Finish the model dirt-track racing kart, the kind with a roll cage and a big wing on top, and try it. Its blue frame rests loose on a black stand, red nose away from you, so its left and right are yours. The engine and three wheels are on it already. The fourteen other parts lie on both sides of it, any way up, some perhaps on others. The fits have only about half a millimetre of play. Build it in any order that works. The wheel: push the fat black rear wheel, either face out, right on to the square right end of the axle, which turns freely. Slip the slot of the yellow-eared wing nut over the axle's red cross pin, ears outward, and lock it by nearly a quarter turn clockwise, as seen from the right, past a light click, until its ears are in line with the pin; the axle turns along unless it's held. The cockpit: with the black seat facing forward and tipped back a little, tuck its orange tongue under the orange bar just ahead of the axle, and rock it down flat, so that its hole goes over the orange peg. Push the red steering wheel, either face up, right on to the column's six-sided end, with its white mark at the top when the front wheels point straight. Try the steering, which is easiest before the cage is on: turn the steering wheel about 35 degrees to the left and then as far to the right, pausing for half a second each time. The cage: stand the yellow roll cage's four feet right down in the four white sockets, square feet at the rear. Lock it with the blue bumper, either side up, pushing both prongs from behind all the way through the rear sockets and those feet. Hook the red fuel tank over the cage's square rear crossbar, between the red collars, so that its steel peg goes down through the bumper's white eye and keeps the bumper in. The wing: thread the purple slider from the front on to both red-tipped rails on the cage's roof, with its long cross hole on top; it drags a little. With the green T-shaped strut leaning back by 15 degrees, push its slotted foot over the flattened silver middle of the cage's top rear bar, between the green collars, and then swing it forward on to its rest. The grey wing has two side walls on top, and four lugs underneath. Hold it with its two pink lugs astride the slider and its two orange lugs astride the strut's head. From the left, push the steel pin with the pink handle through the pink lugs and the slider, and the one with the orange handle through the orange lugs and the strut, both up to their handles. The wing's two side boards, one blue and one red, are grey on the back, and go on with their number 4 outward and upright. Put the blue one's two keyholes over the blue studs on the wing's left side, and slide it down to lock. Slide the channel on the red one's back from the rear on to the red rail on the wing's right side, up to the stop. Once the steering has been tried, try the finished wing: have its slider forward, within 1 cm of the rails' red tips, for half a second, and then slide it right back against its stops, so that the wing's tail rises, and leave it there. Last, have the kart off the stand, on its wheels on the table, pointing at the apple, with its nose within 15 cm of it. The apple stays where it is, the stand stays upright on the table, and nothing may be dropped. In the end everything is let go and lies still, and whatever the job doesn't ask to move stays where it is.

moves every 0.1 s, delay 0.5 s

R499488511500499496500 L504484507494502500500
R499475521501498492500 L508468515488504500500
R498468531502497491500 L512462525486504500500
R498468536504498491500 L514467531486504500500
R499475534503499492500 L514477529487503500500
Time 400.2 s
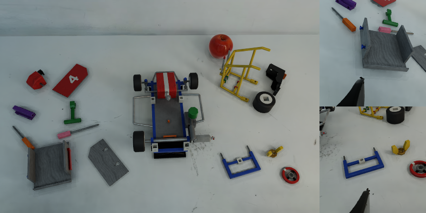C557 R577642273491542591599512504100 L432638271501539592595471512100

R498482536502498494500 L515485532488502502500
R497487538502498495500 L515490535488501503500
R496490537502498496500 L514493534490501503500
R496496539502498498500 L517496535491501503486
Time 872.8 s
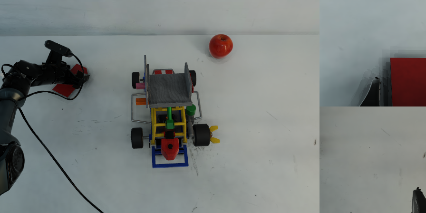C557 R586619288499566575600500501014 L431668390533571562588500453074

L499497501
L500498501
L500498501
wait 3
L500499501501500500460
L500499501501500500460
L500499500500500500460
L500500500500500500460
L500500500500500500460
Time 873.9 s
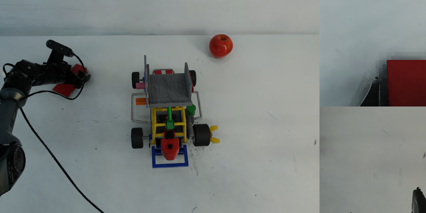C557 R586619288499566575600500501014 L432668390533571562588501453074

hold
L500492500
L501484500
L501477499
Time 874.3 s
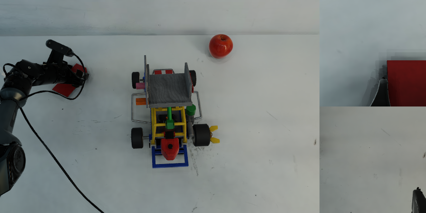C557 R586619288499566575600500501014 L432668390533571563588501453062

L501474498
L501482498
L501491498
L501499498
L501502498
L501501498
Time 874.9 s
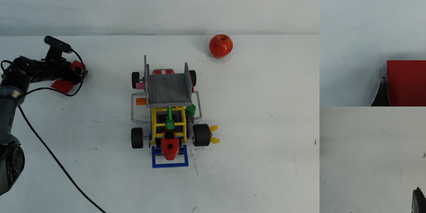C557 R586619288499566575600500501014 L432662391532570564588502453062

L501501498
L501501498
hold
hold
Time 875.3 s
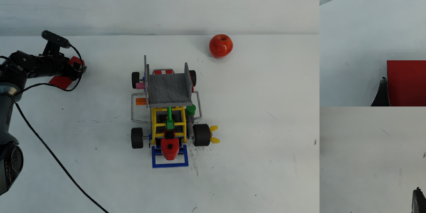C557 R586619288499566575600500501014 L432659391532570564588502453062

hold
R490506500496494497500 L506493492499499498490
R480512499492489494500 L511485484497499497490
R475515500490485490500 L516480475495497495490
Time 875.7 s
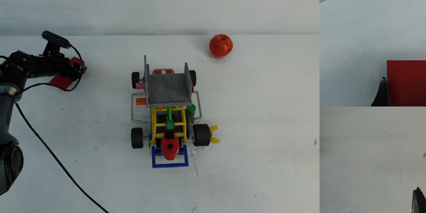C557 R586619288499566575600500501014 L432660390532571563588501453062

R477513501490484487500 L519477471495496493490
R487506502494490490500 L513485480496496494490
R487503503496490490500 L511489478495495494490
R483504504496488489500 L511491472493494493490
R487503503497490491500 L509495478494495494490
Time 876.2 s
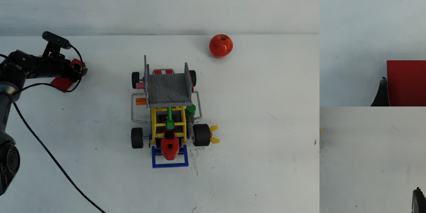C557 R581621288494570572599497510014 L434657386533572560588499453062

R485501504497489489500 L510493476494494494490
R482500505498487487500 L512493471492493493490
R476499507499484485500 L513495465490492491490
R474498508500483485500 L513495465489492491490
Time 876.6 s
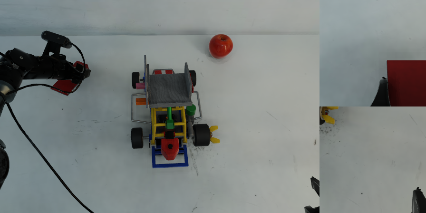C557 R574624288492575566596487526014 L439651378536574557589490456062

R472496509501483485500 L512498465488492491490
R471495509502483485500 L513500465487492491490
R469494509503483485500 L512502465487492492490
R468494509503483485500 L512503465487492492490
